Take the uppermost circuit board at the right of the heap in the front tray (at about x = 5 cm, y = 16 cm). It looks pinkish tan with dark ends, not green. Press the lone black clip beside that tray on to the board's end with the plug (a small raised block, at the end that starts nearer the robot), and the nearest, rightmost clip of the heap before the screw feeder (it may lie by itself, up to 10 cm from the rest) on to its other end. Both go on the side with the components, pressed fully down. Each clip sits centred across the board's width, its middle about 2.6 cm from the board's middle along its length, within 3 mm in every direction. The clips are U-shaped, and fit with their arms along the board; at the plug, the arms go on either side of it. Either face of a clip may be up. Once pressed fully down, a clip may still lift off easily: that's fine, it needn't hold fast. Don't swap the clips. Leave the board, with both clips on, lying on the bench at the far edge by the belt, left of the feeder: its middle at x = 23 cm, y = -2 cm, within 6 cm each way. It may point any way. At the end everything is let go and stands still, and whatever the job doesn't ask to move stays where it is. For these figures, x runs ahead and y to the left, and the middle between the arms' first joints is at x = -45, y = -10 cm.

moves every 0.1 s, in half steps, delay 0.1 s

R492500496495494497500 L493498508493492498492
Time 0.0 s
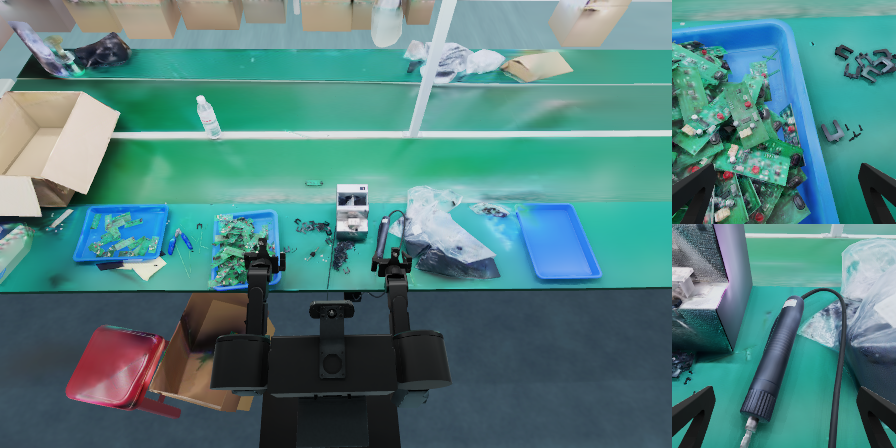C560 R556798394497539592600500503099e570793274 L441798390499564576600501500099e432792280

R481504492488488494500 L484496518486484498492
R459498487477472488488 L477482544476470496471
R441494484469458481488 L465478562464456493476
R429482485466450476481 L465486569461452490463
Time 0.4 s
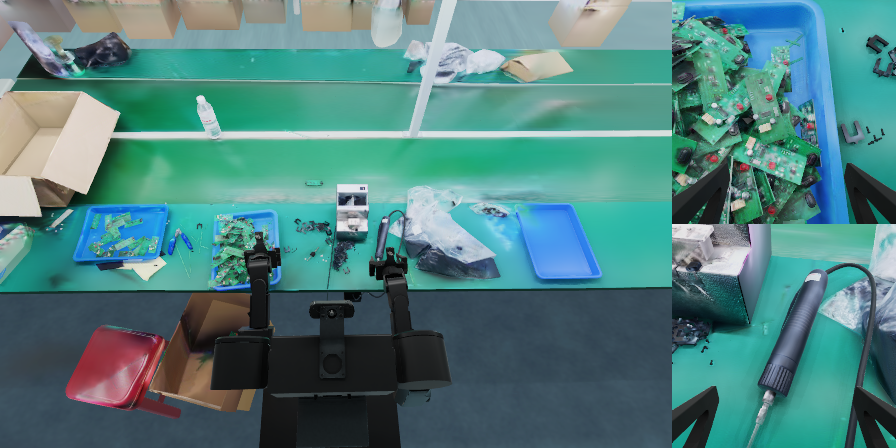C560 R548802390485557580597495522086e575791279 L435797394485579560598502522065e436791293

R422484483460446476488 L470500565458452490477
R417484482460444476481 L481530543472472494488
R421490481459446474489 L496544534491494495500
R427498482460450476484 L498552504493500498500
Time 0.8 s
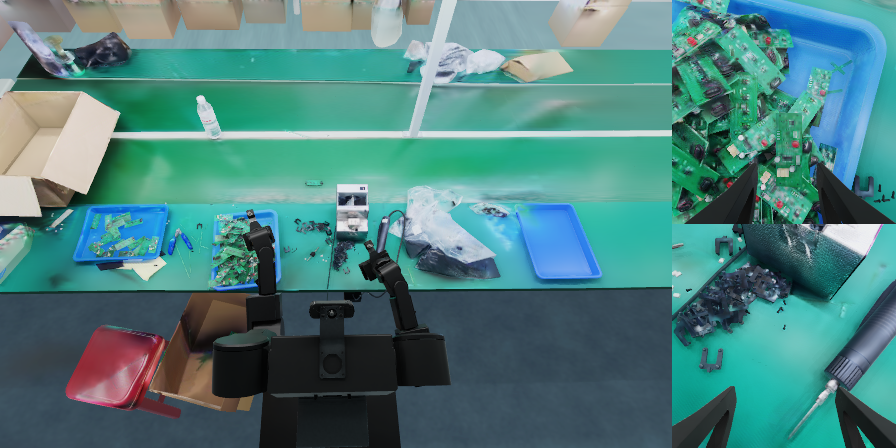C560 R532800384472583548580493559062e582788296 L431797404478587543591503541041e441787311

R433506484460454478491 L499544498494500499500
R453508489472468484491e546448602 L502524499
R478510498486480486500 L502514499
R502514496491490489500 L502510499
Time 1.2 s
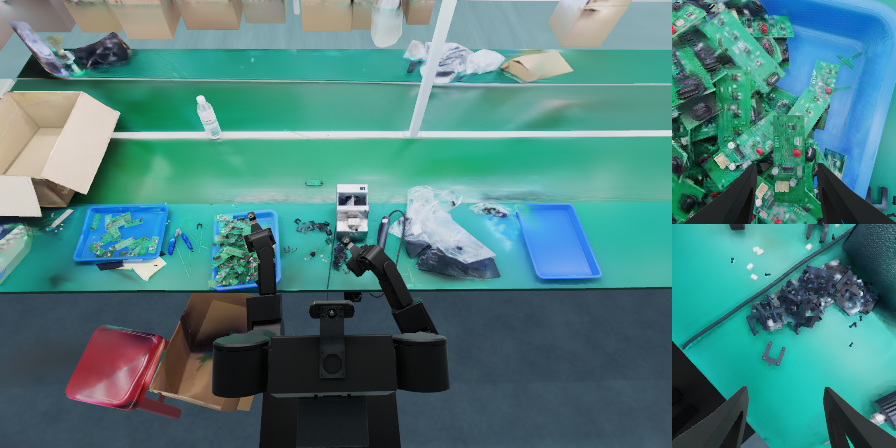C560 R522799382472593524563499578050e585782313 L430801404477588542591504541042e441788311

R500512497495496497500e518484516 L502508499
R502510496 L503506497
R507504502 L503504497
R504504502 L502504499
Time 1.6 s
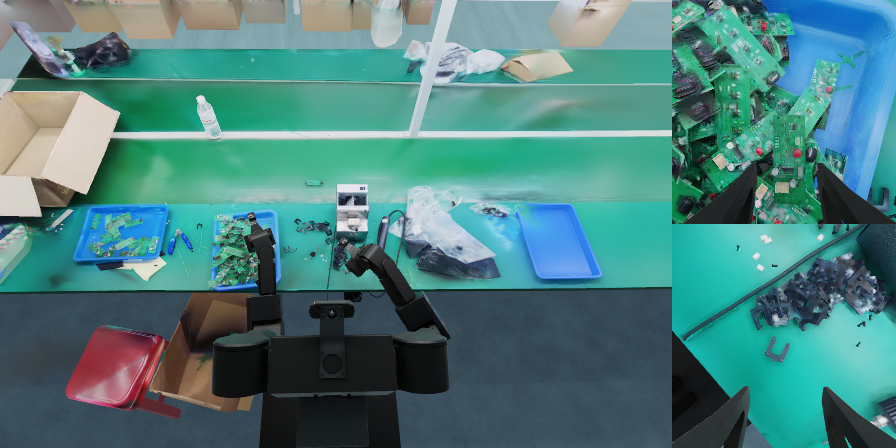C560 R522800381472594521561501579050e589779317 L430802404478588541591504541042e442788311

R501504502
R503504500
hold
hold
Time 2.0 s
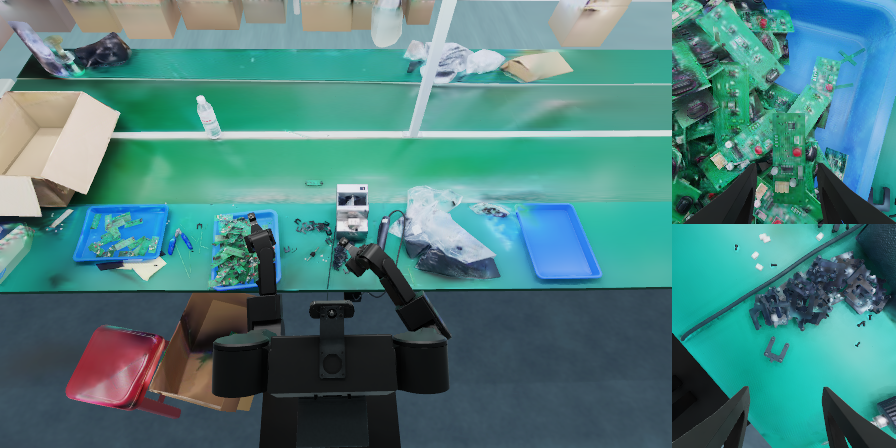C560 R522801381473594521561500579050e589778317 L430802404478589541591504541042e442788311

hold
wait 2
R496502501500508500500 L500502500
R493504503500516500500 L500506500
R478512502502532499492e480510501 L500516500499498498500
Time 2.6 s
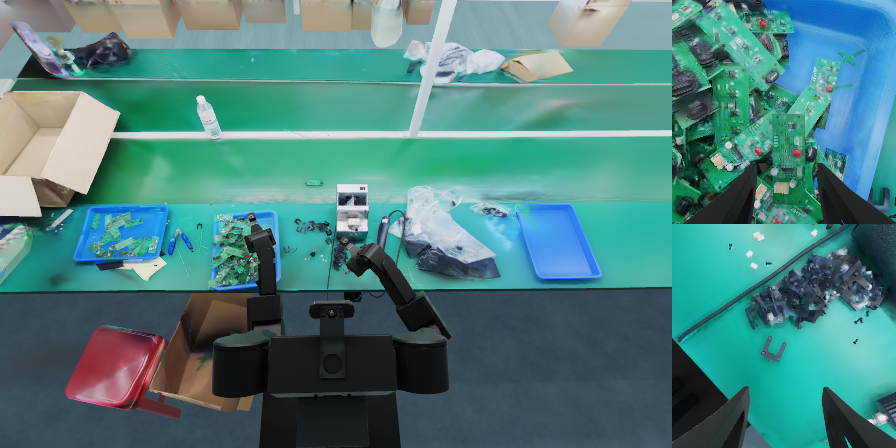C560 R523801382475594523566499575050e588779317 L430802404478588541591504541042e442788311

R461516496500544503492e461520496 L502522499
R450526486500538503491 L502524499
R449530487501538507500 L502524499
R462542484498520504500 L500516500
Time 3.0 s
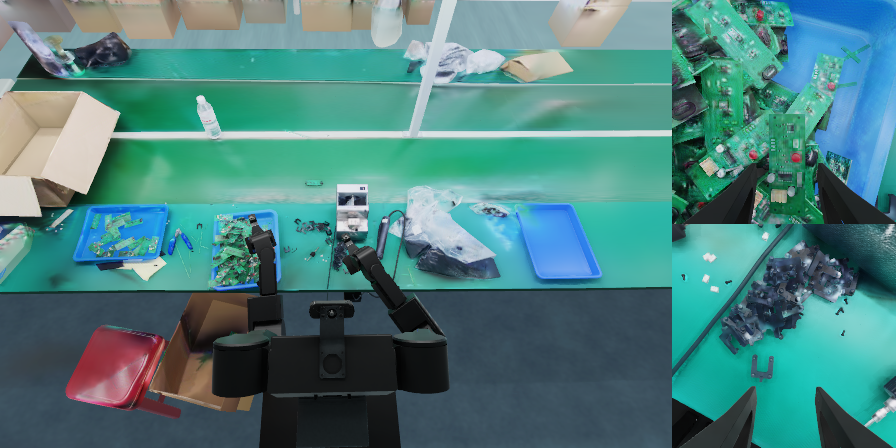C560 R520804384484594530585498552039e584781316 L430806404478589541591503542042e442788310

R473550486497504503500e491506495 L502512499
R488538492e509494505 L502504499
R497528490 Le487498500
R506510501 L500500500500500500472e487498500
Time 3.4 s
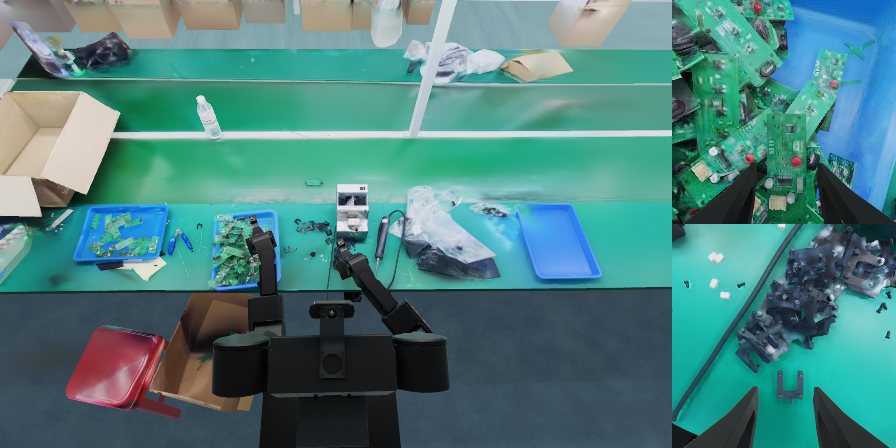C560 R516812382484594531588500547038e579783314 L431808404479589541590501543042e442788310

L496498501500502503472
L489498499500500503484
L490498500500500503490
L494498499498500501490
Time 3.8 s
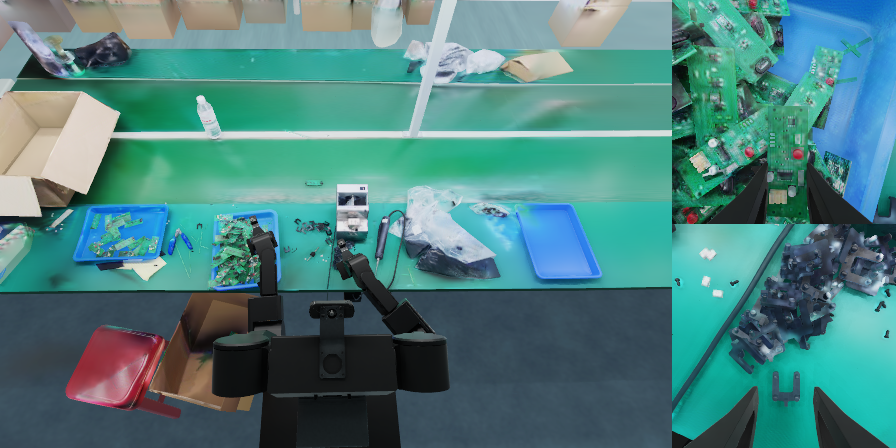C560 R516813382484594530588500547038e580783314 L431808404479589541591502542025e442788310

L497498500498500501490
hold
hold
hold
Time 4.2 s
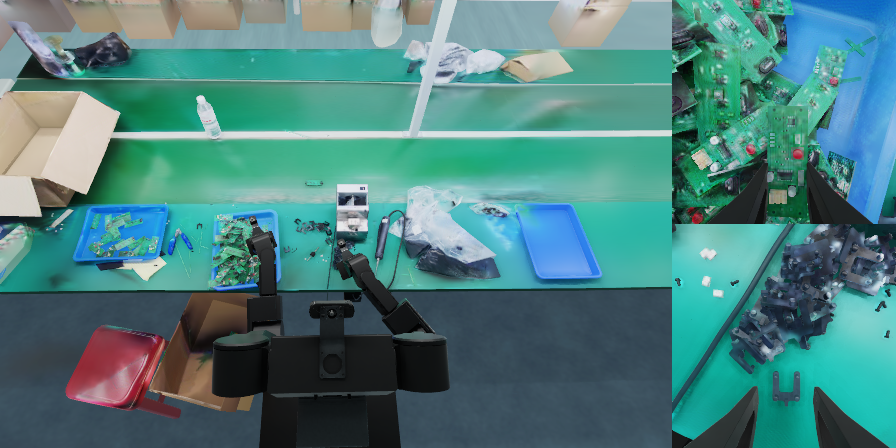C560 R516813382484594530588500547038e580783314 L431808404479589540591503542025e441788310

hold
R500502500 L498492501503504500490
R500506500 L500484500503510500490
R500512500 L502462499507518502490
R502516499497500500500e510492510 L506446498512526506490
R500518497e513490513 L517446489512542506490
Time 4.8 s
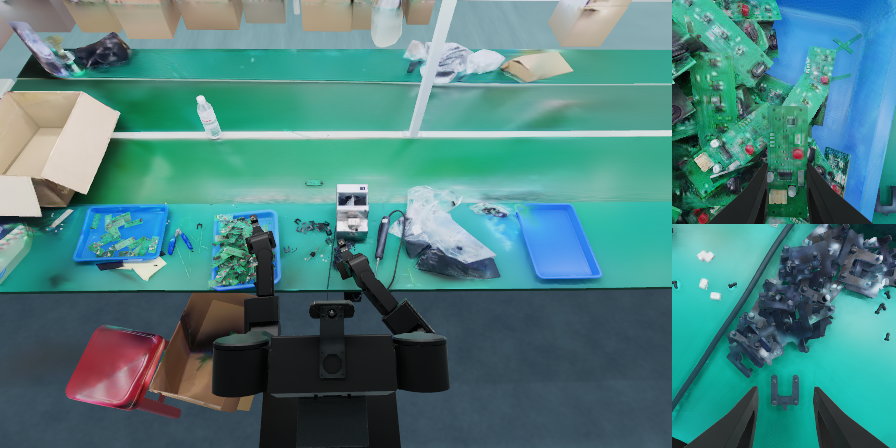C560 R516814382483594530588501547038e580783315 L431805404482589543594503533025e438788309

R506518501 L526454482508554504490
R504510505 L535470470507566505490
R501506502 L545480464504576505490
L550492457502578506490
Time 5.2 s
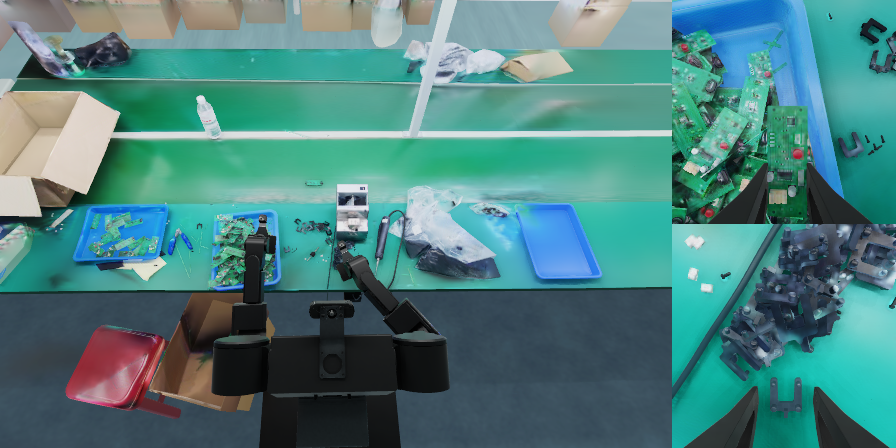C560 R516817382484594529588501547038e582782316 L439799400503587549599502489025e426786304

Re513488516 L551496459502578506490
R500500500500500500477e515484519 L557498459502578506490e408454507
R500502500500498497477 L557502459499578506490e408444523
R496502498500500500487 L548506461500580510490
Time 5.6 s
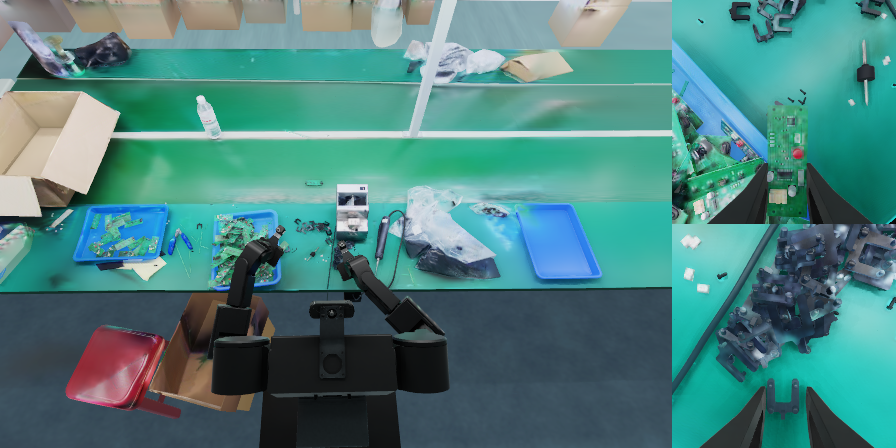C560 R517817382484594530588500547020e583781317 L454800389532587537571504429025e410779304

R496500498500500500495 L552504472501578504490
R496500498500500500495e511488517 L552520472497572505490
R496500498500500500495e512486518 L544534475496564508490e476448566
R499492498500498500505 L535546480495548509490e490462554
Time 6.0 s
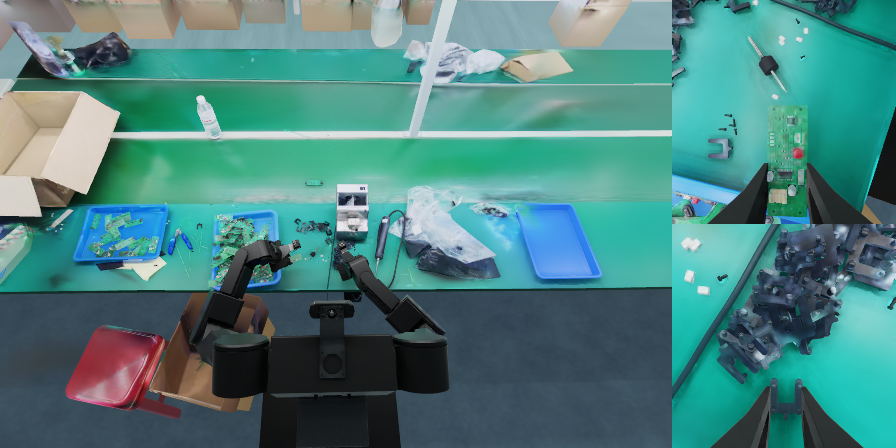C560 R516817382484594530588500547020e584780318 L464802383544588520530506405025e402771311

R502484499 L517556483495536517490
R503462500 L518552491496522508490
R503440503e521472532 L527548492496514501490
R502432509504484502500e538456544 L524530501499506498490
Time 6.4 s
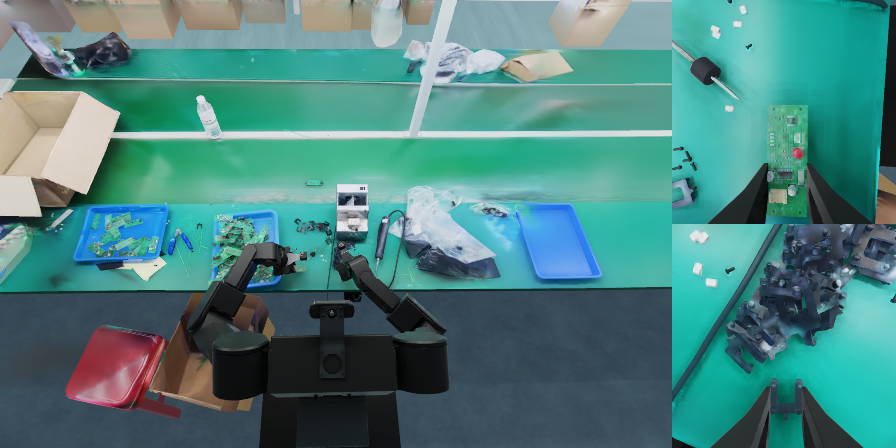C560 R516813381484595527589502546020e586777321 L466813379539592507505505400025e401767318

R505436509506466501500 L517522502
R511454507506446501500 L513514500
R512466503503428500500 L513508500
R524472511505428496500e568404559 L516502500
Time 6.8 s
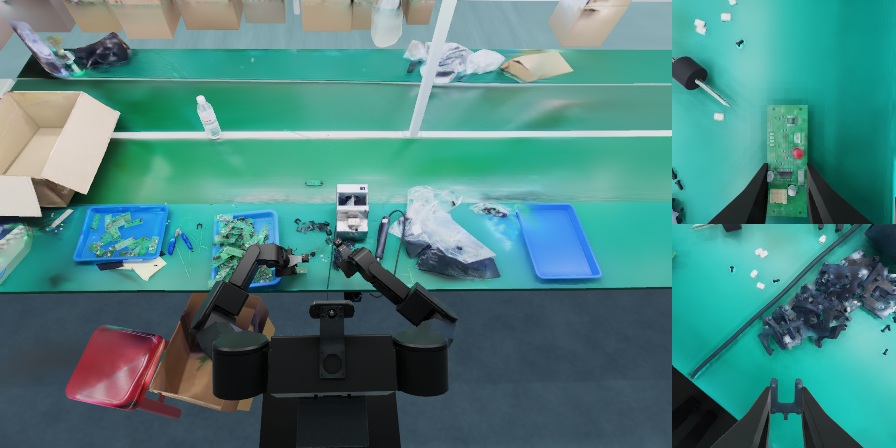C560 R515804379472594519562503578020e594767329 L466816380539592507505505400025e403768319

R527478517505432496500e553402563 L516502497
R530488515503434495500 L516500497
R525494508499440496500 L516500497
R522500511499462496500 L514500499
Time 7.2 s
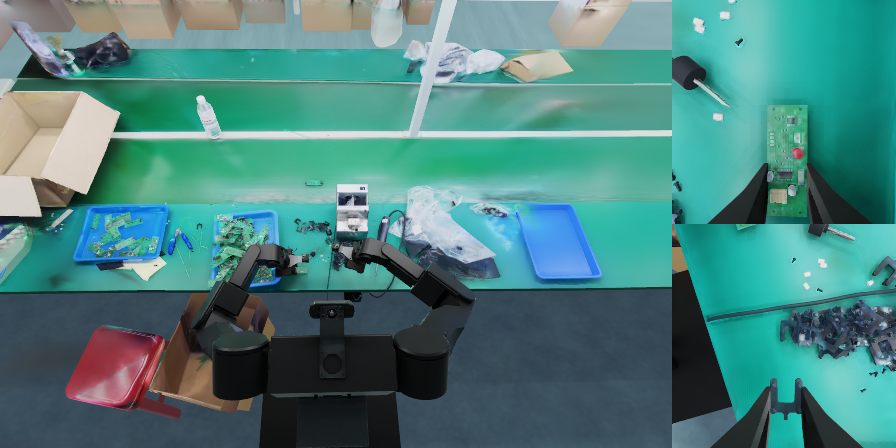C560 R516800380465593507520500598020e601754338 L467816380539592507505505400025e403768319

R517498515500480497500 L516500497
R512502506499492498500 L512500498
R508502504e506482508 L506500501
R508498504e507484505
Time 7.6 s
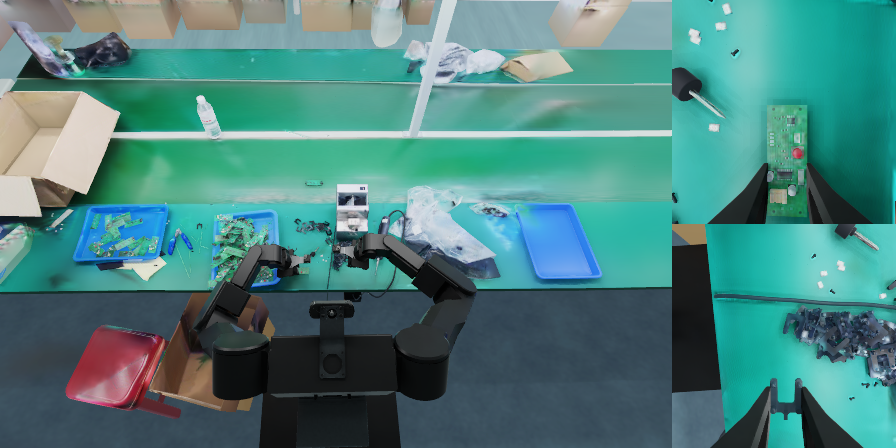C560 R518800381465594502504500600020e601749342 L468817380540592506504505400025e404769319

R509496505
R508496504
R505498503
R505498503
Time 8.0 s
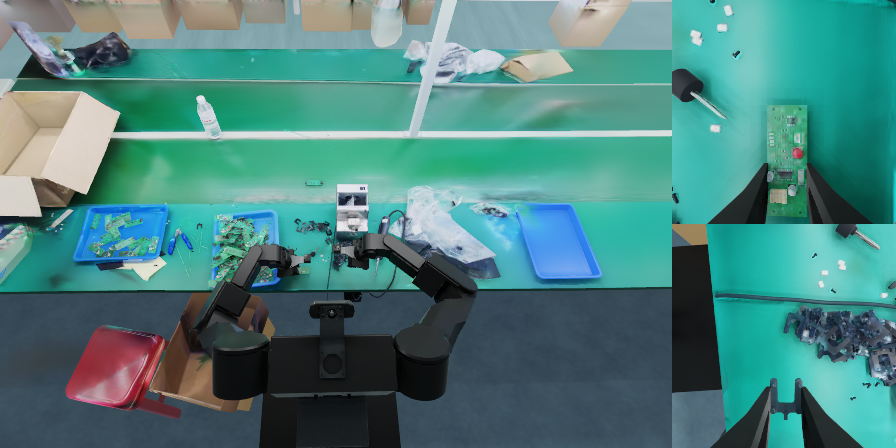C560 R519800381466594502505500600020e602748342 L469817380540591506504505400025e404769319

hold
hold
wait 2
L500502500
L500504500
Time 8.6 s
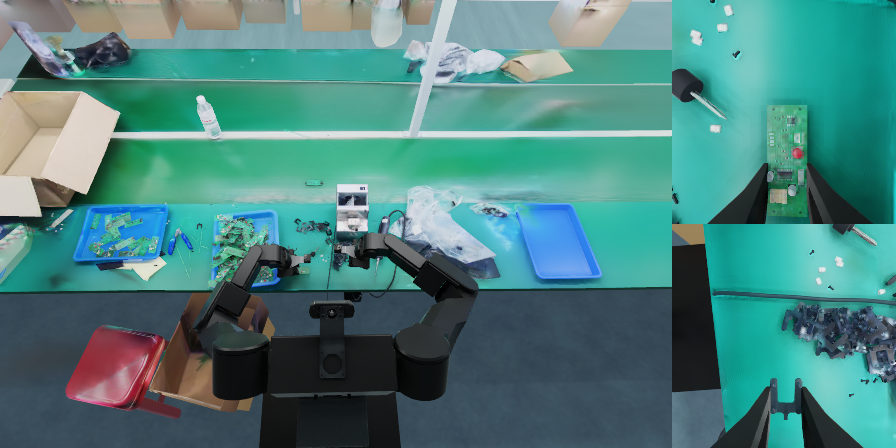C560 R519799381466594502505500600020e602748342 L469817380540591506504505400025e404769319

L500504500500500500514
L500502500500500500512
L499502498500500500509
hold
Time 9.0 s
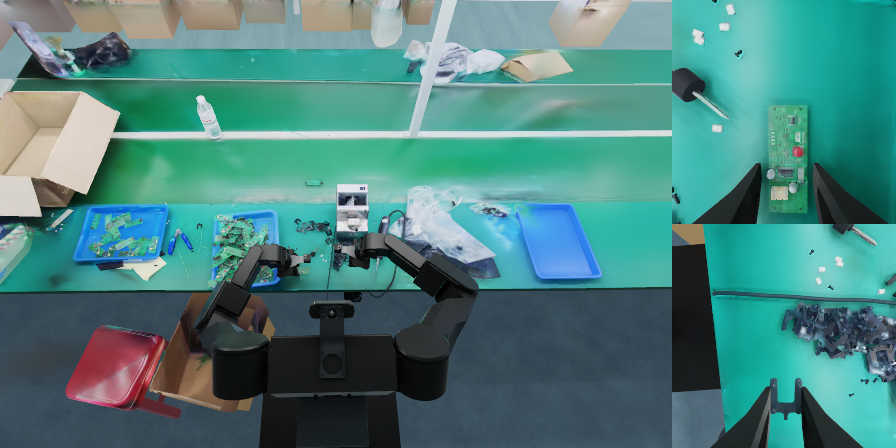C560 R519799381466594502505500600020e602748342 L469817380540591507505505400036e405769319

hold
hold
L500492497
L499484498
L498464501
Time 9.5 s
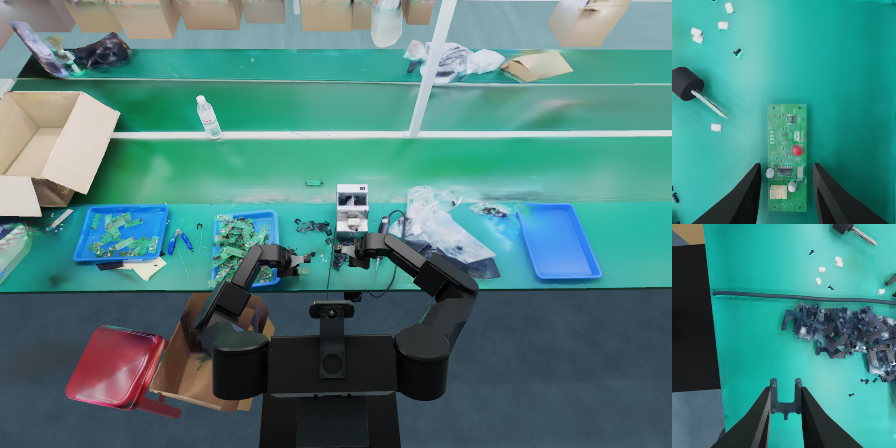C560 R519799381466594502505500600020e602748342 L468817380540592506505504400036e404769319

L497446505
L491442518505480503500
L483444529505458503500
L487458526503440500500
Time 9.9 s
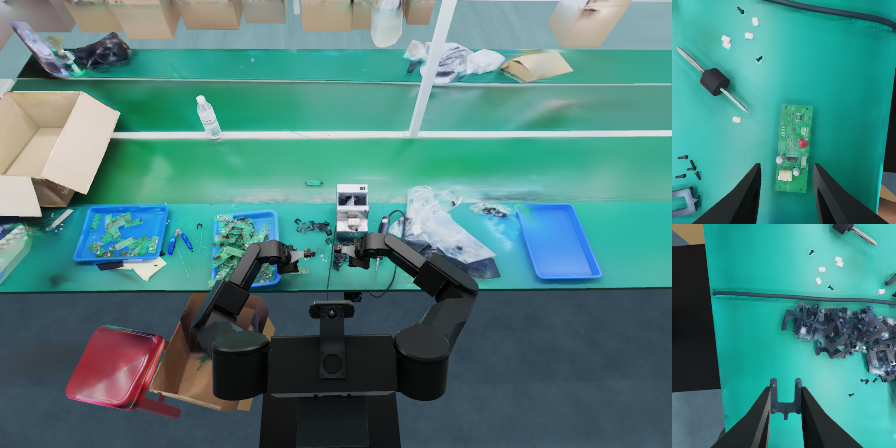C560 R519799381466594502505500600020e602748342 L468808383537592511521504402036e403769318

L484476525501426502500e498518466
L492484525501424502500e512522473
L497482525503430503500
L503482526503428497500
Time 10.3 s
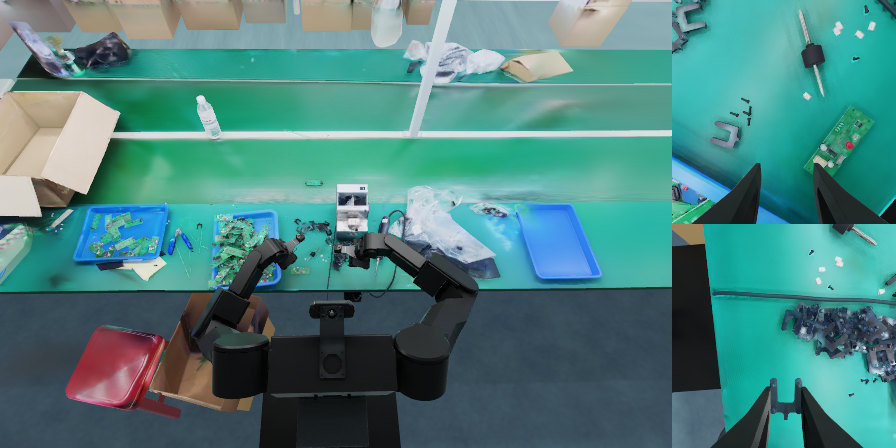C560 R519799381466594502505500600020e602748342 L461806390520594528572506431036e407773313

L507484528502426496500
L502484532502424496500e559524516
L500484536502424496500e561514531
L495488535500428503500
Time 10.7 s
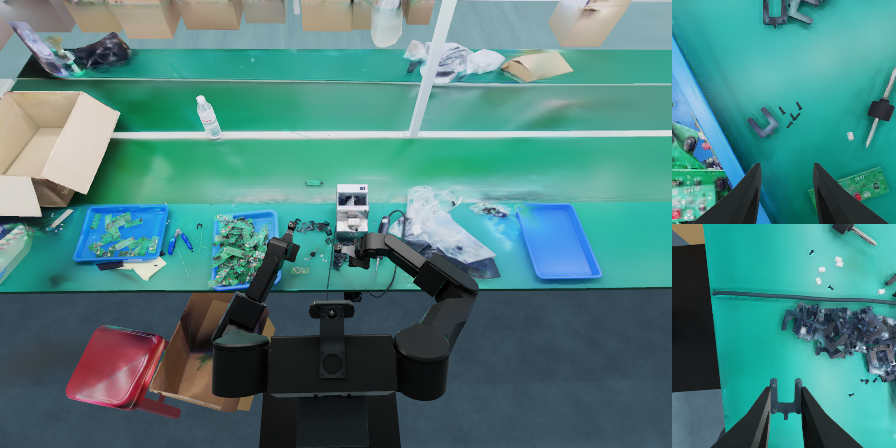C560 R519799381466594502505500600020e602748342 L459805395503594535597506476036e417779314

L503490539499424498500
L503508533497432497500
L460514537498448520500
L465536520498468510500
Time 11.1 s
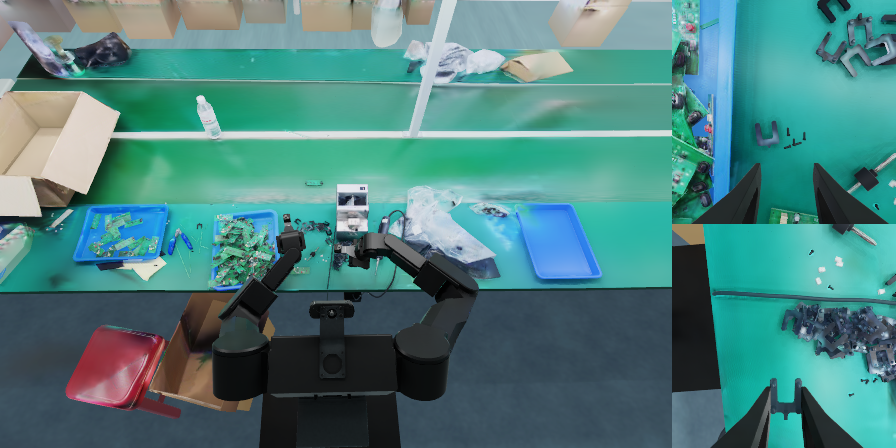C560 R519799381466594502505500600020e602748342 L460804402488594532596503527036e422773328

L487552503495494507500
L498542494e496498501
L502532493e494492505
L493510501
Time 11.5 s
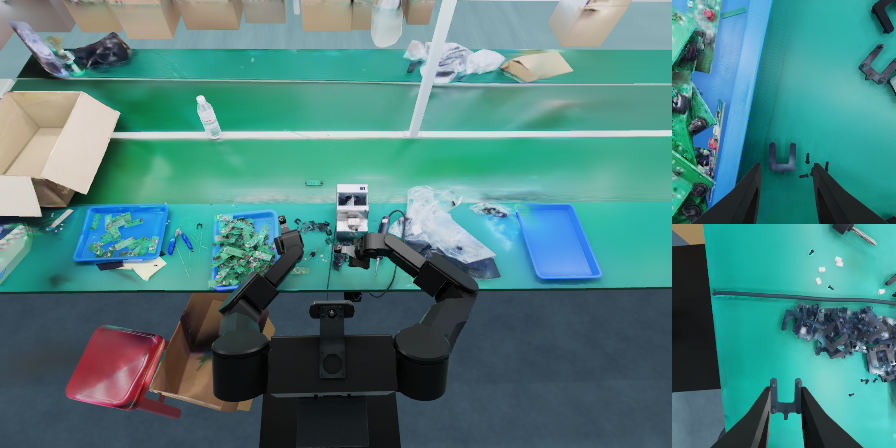C560 R519799381466594502505500600020e602748342 L458813402483594529594507534036e422771331

L487496506
L487492506
L487494506
L487496506
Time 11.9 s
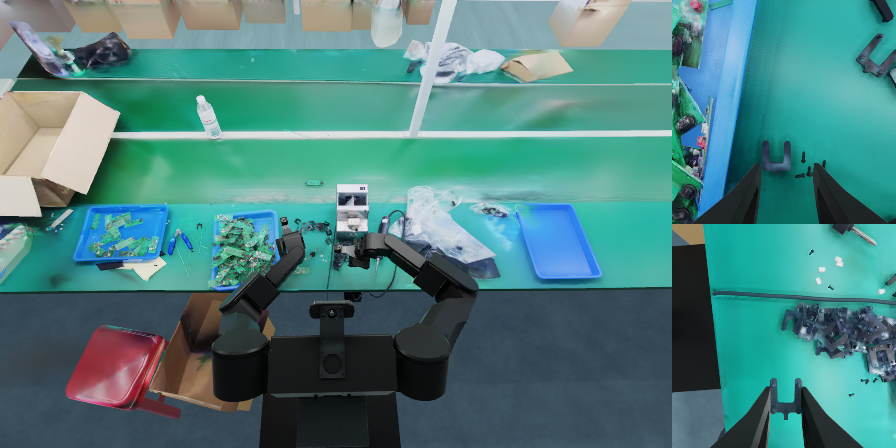C560 R519799381466594502505500600020e602748342 L458813403483594529594507535036e422770332

L488496504
L490496503
L496500501
hold
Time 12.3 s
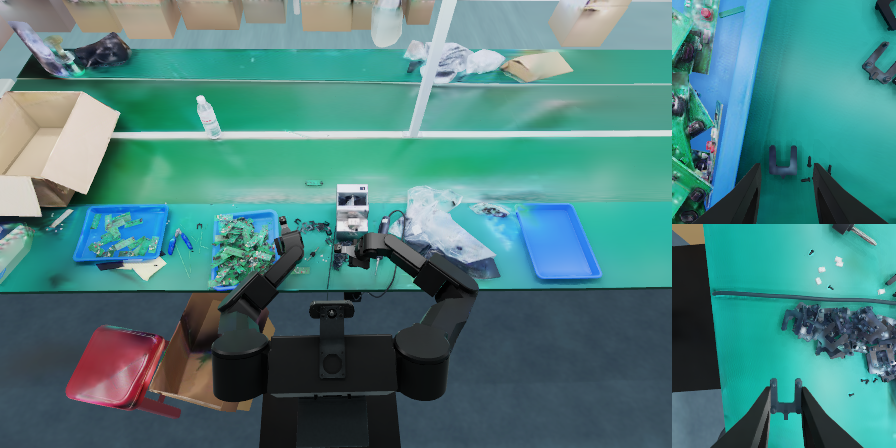C560 R519799381466594502505500600020e602748342 L457812403482594529593507535036e422770332

hold
hold
L498502501
L498502501
L496508501500500503500
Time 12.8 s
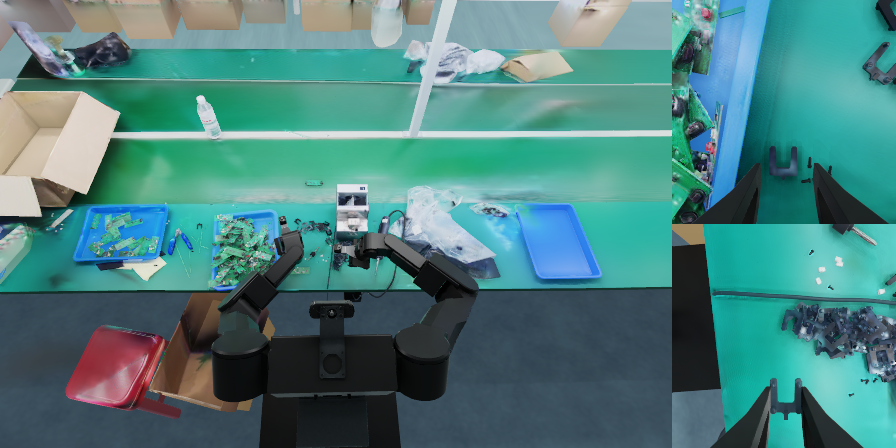C560 R519799381466594502505500600020e602748342 L457813403482594529593507535036e421769332

L496512501498500504500e496486514
L497516500e494484515
L493510503
L493510501
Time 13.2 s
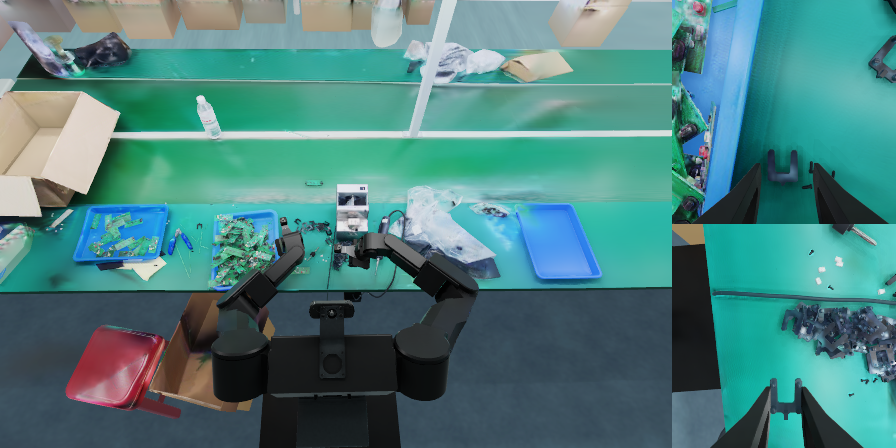C560 R519799381466594502505500600020e602748342 L456815403480594528593509535036e421768334

L497510497
L499506496
L500506497e497494505
L500504497e498492507
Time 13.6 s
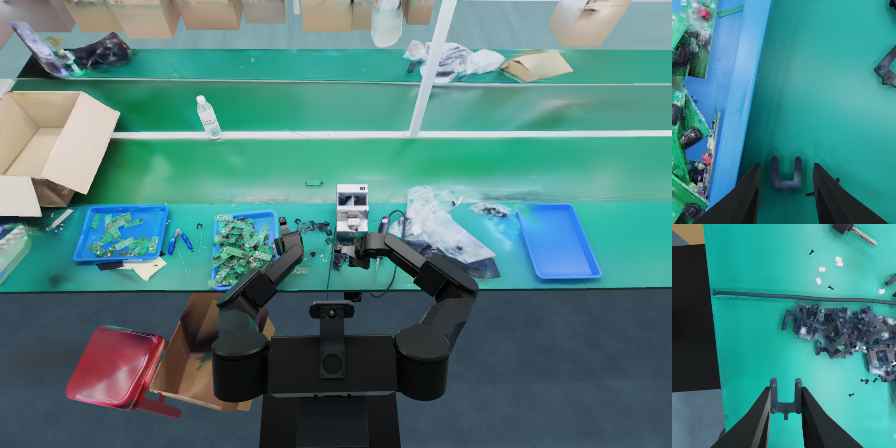C560 R519799381466594502505500600020e602748342 L456816403481594528593508535036e421768334

hold
L500496503
hold
hold
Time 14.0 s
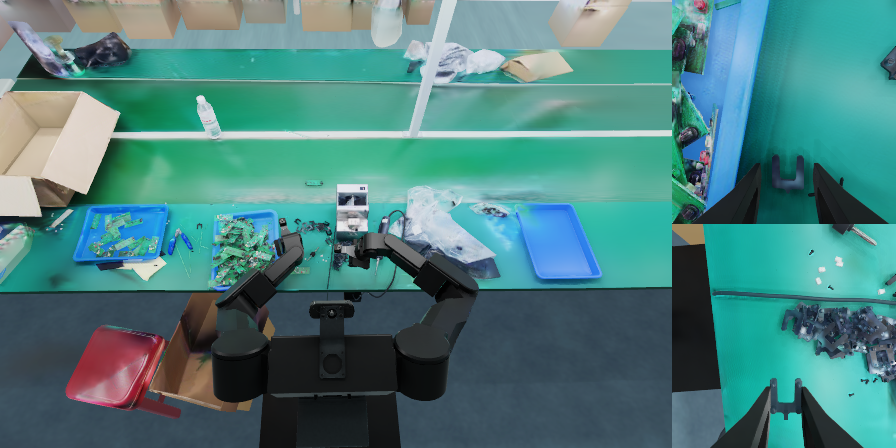C560 R519799381466594502505500600020e602748342 L456816403480594528593510535036e420767334

hold
hold
hold
hold
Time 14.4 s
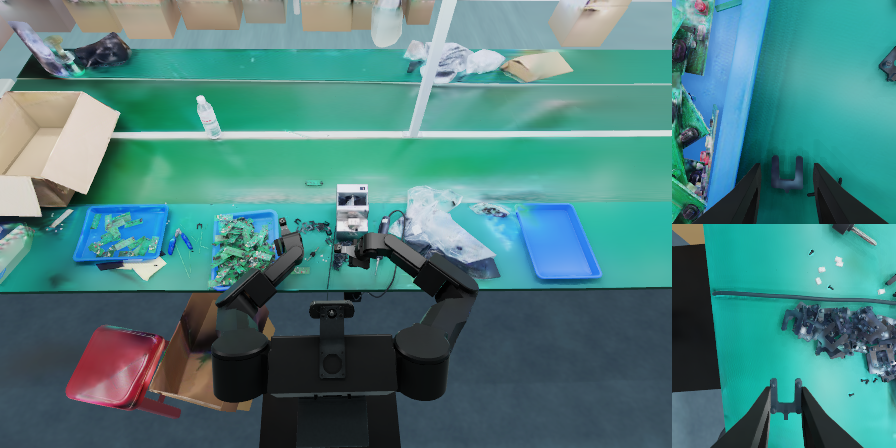C560 R519799381466594502505500600020e602748342 L456816403480594528593509535036e420767334

hold
L500504500
L500506500
L502506499
L500506497
L500506497498498501479
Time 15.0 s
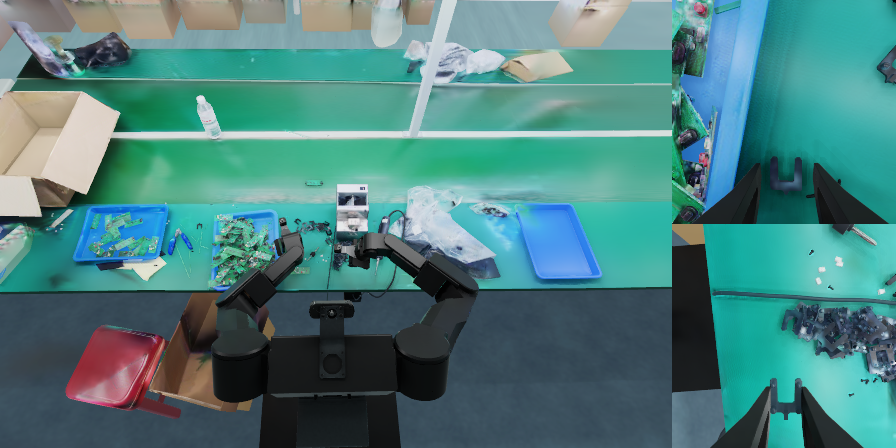C560 R519799381466594502505500600020e602748342 L456816404480594529593509535036e420767334

L500506497498498501479
L500506497498500501489
L500504497
L500504497
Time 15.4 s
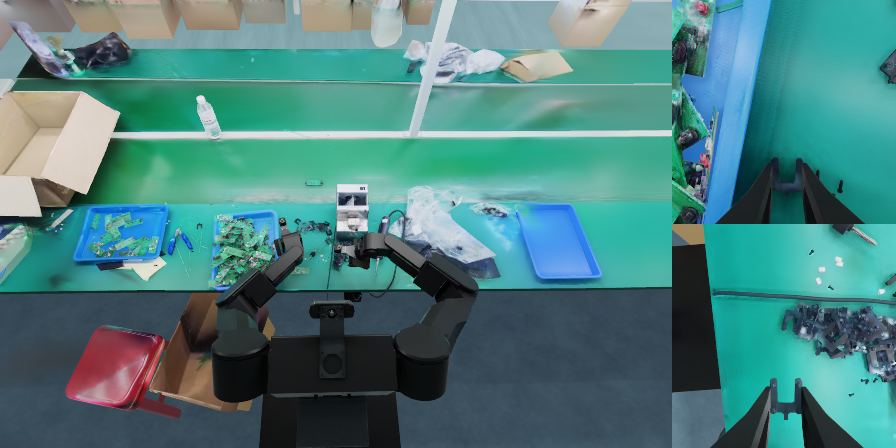C560 R519799381466594502505500600020e602748342 L455816404480594528593510535020e420767335

L500504497
L502494499500500500506
L502484499
L504464499e483466527
L511444501e478452536
L508430504506524501500
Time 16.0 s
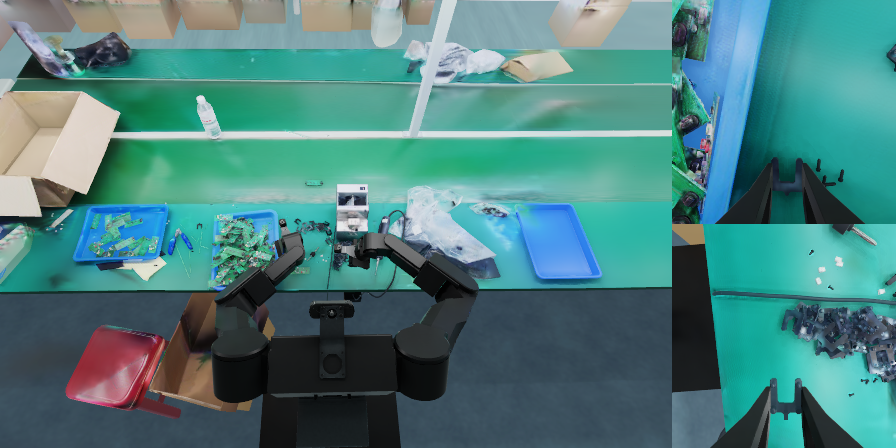C560 R519799381466594502505500600020e602748342 L456813402479594525592511537020e417764336

L513436494506544498500
L514458473502564496500
L512470464502578496500e413460472
L512478457502582496500e411452469
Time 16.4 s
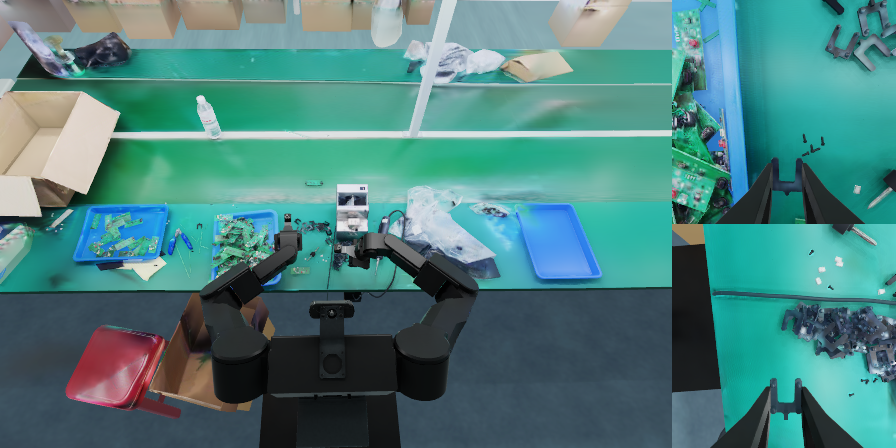C560 R519799381466594502505500600020e602748342 L459806400490595531600509503020e408757337

L506478457503586497500
L512470464503584495500
L510472464503580497500
L508478463502580499500
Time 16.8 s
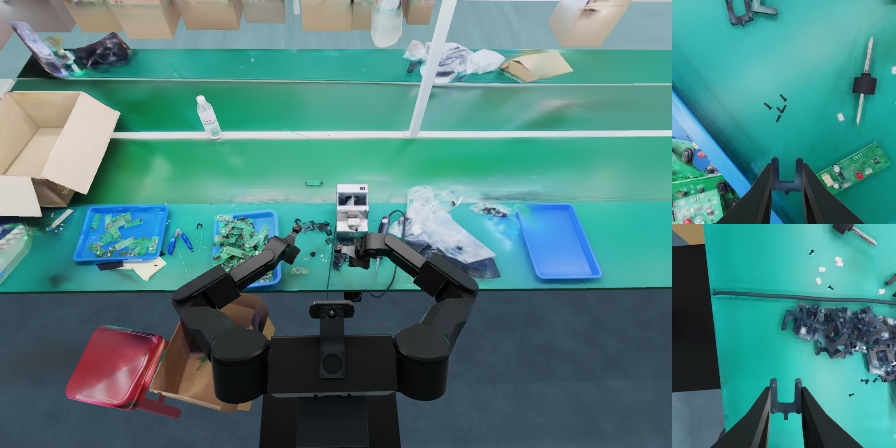C560 R519799381466594502505500600020e602748342 L461804392512595530583507444020e394748331

L510480461502582496500
L502484465500580497500
L496490470500576500500
L494504479500564500500e501478514
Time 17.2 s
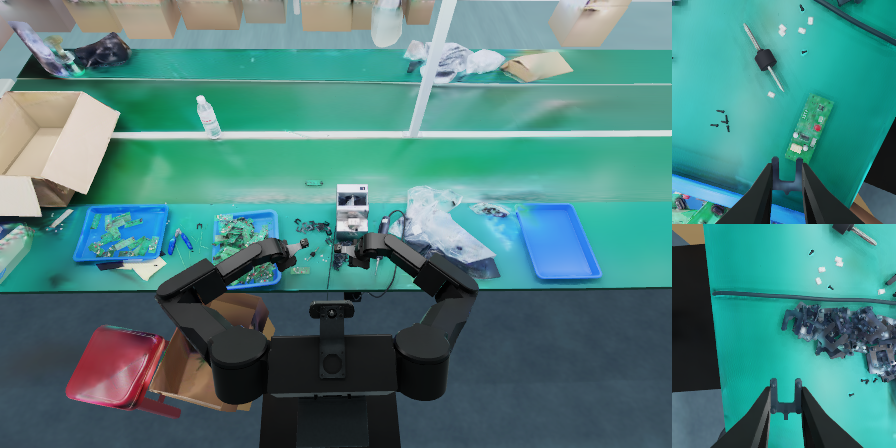C560 R519799381466594502505500600020e602748342 L465802381532594513527504404020e388738332

L494516487501552502500e510494515
L498532494500526500500
L510538500500506497500
L513532497
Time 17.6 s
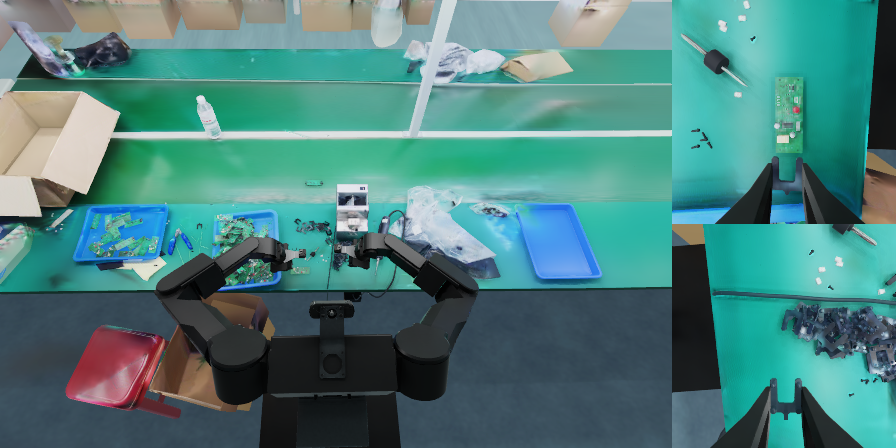C560 R519799381466594502505500600020e602748342 L463806380533594507505506400020e388736334

L510530490
L508514494
L509504495
L512500496
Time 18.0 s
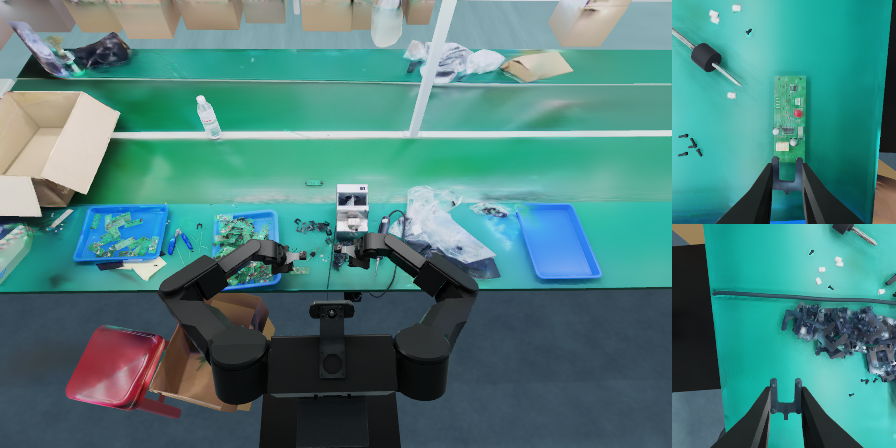C560 R519799381466594502505500600020e602748342 L463810380533594507505505400020e389738334

L512502496
L511502494
L511500494
L509500495
L506498498
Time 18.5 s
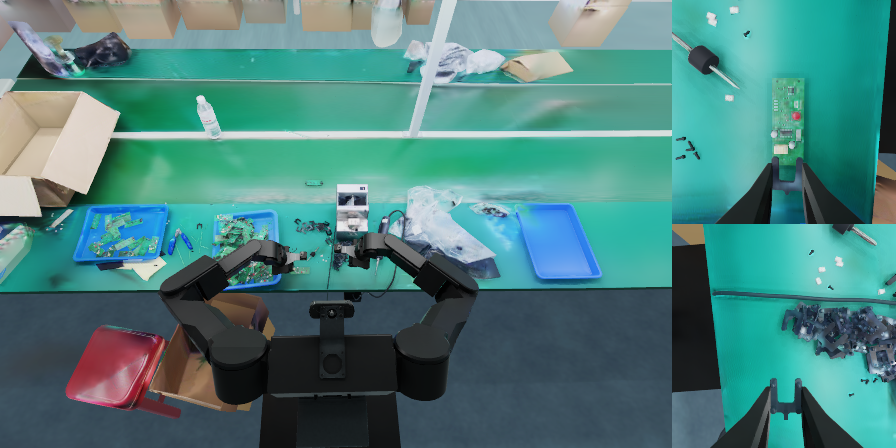C560 R519799381466594502505500600020e602748342 L463810380534594507505505400020e390739334

L504498499
hold
hold
L502502499
L503506500
